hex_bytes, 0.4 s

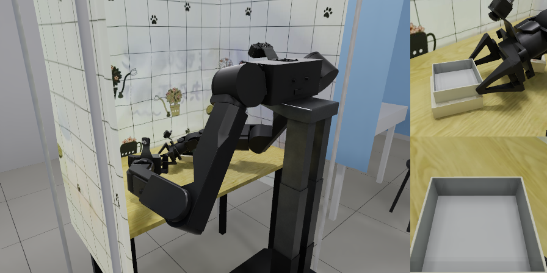R -207 552 1206, -87 45 -22, -25 -1 97, 83. L -207 472 1025, 3 17 98, 100 0 -4, 99. Camera 598, 0 34 94, 100 0 0

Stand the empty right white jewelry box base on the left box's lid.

8008238007DD8197F9330800800800800800800025
